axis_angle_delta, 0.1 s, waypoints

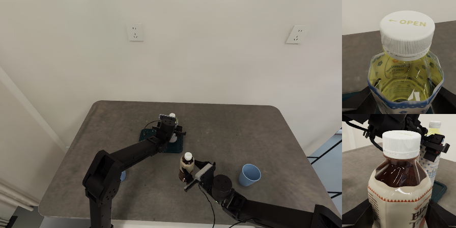R 271 -23 172, 74 65 -17, 65 -76 0, 51. L 501 54 156, 86 -19 -47, -22 -98 0, 53. Camera -57 40 840, 68 2 -73, 4 -100 0

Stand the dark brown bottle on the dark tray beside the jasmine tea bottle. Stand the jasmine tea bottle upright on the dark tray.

right position: -0.1 0.0 0.0; rotation: 0.77 0.11 0.63 0.5; gripper: 1.1
left position: 0.0 0.3 -1.7; rotation: 0.41 0.09 0.91 1.4; gripper: 1.2
